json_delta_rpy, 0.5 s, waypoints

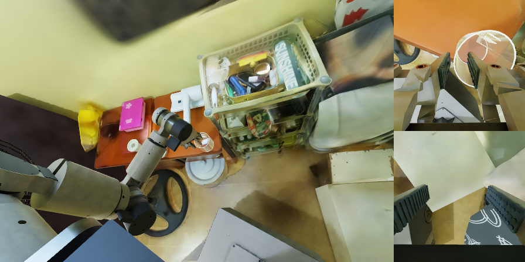R 363 -448 -188, 22 -3 -97, -1 -100 3, 76. L 478 398 -128, 1 0 -100, 80 -60 1, 25. Base. Head 34 74. Camera 375 30 636, 18 45 -87, 42 -84 -35

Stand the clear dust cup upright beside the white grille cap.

{"right": {"position": {"x": 0.2, "y": 0.0, "z": 0.1}}, "left": {"position": {"x": -1.0, "y": 0.2, "z": -6.1}, "rotation": {"roll": 0.1, "pitch": 0.1, "yaw": 0.1}, "grip": 0.00}}
